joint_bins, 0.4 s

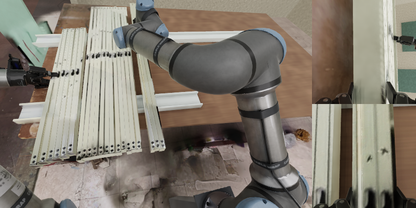R joints -68 -141 -58 -58 84 23, 858 -140 79, 25 -1 -97, -4 -100 0, 60. L joints -58 -137 -81 -96 28 53, 708 320 65, 20 -92 -33, -2 -34 94, 51. Camera 130 -20 657, 50 -19 -84, -20 -97 10

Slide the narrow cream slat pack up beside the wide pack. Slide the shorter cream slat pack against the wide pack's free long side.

128 128 128 128 128 128 60 128 128 128 128 128 128 41
